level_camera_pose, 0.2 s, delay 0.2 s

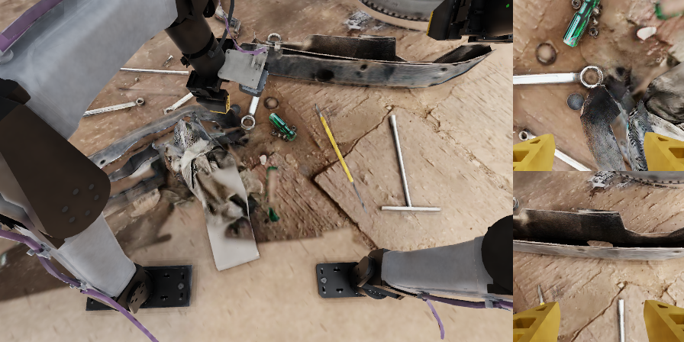R 342 288 367, 0 75 66, 100 0 0, 52. L -47 402 314, 30 95 6, -29 15 -94, 57. Camera 584, 2 94 33, 100 -2 0
R586572342500575566600500500052 L488600329530595506471515406057

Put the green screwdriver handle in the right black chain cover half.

R585572342500575566600500500052 L507616334534594492430519431054
